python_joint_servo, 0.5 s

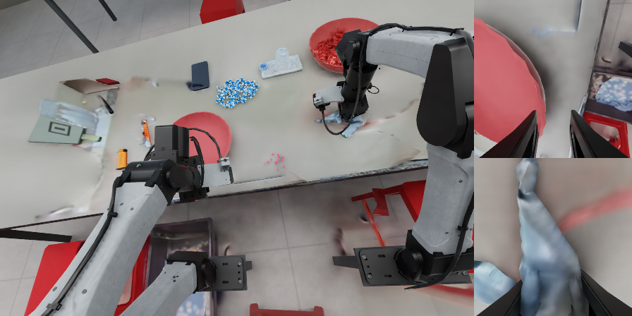R joints 5 128 97 -59 1 -80, 423 -209 13, 1 -2 -100, 99 -10 1, 41. L joints -5 65 41 -47 -4 80, 234 231 84, 33 3 -94, -94 -9 -33, 33. Camera 27 36 603, 44 16 -89, -5 -98 -20
right.servo_j([0.084, 2.227, 1.697, -1.037, 0.021, -1.388])
right.gripper.move(0.041)
left.servo_j([-0.084, 1.128, 0.712, -0.823, -0.065, 1.398])
left.gripper.move(0.033)

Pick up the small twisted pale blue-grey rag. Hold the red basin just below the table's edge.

right.gripper.move(0.037)
left.servo_j([0.027, 1.226, 0.722, -0.737, -0.033, 1.506])
left.gripper.move(0.034)
